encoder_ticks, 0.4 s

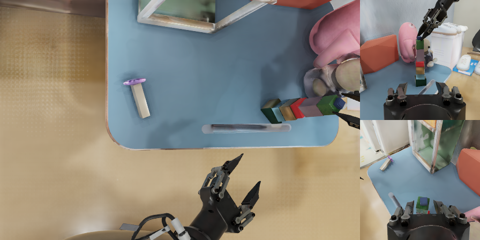R joints 24 21 -57 88 47 -31 -55, 549 -250 215, 28 58 -77, 90 -43 0, 42. L joints 34 -46 41 -125 -47 19 -31, 400 -95 161, 66 -66 -34, -71 -71 0, 61. Camera 402 280 716, 11 -38 -92, 14 -91 39
2325,2292,1400,3046,2582,1700,1418,42,2437,1519,2520,624,1517,2262,1697,61

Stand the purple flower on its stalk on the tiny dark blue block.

2348,2268,1405,3056,2573,1690,1383,43,2437,1519,2520,624,1517,2262,1697,62
